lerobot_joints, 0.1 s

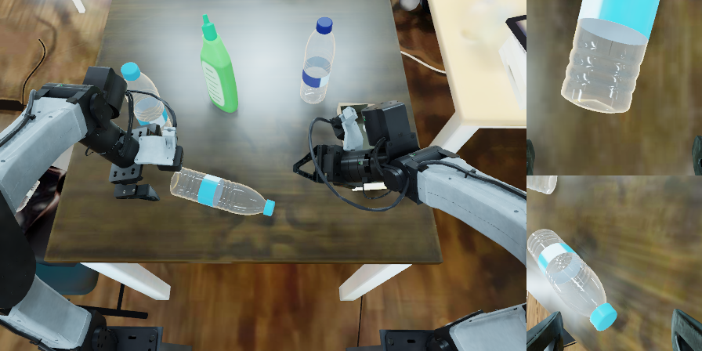R joints 22 93 52 -12 -34 29, 323 -77 96, 25 71 -65, 20 -70 -69, 68. L joints -4 100 74 -62 20 86, 317 228 87, 1 -34 -94, -100 2 -1, 97. Camera -3 7 749, 43 1 -90, 1 -100 -1
{"right_j1.pos": 22.0, "right_j2.pos": 92.5, "right_j3.pos": 52.2, "right_j4.pos": -12.0, "right_j5.pos": -34.4, "right_j6.pos": 28.8, "right_grip.pos": 69, "left_j1.pos": -4.5, "left_j2.pos": 100.4, "left_j3.pos": 74.4, "left_j4.pos": -61.9, "left_j5.pos": 19.8, "left_j6.pos": 86.5, "left_grip.pos": 99}

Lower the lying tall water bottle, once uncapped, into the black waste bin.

{"right_j1.pos": 22.6, "right_j2.pos": 87.2, "right_j3.pos": 47.3, "right_j4.pos": -2.6, "right_j5.pos": -39.7, "right_j6.pos": 36.7, "right_grip.pos": 69, "left_j1.pos": -9.9, "left_j2.pos": 100.4, "left_j3.pos": 77.4, "left_j4.pos": -62.6, "left_j5.pos": 20.0, "left_j6.pos": 86.5, "left_grip.pos": 100}
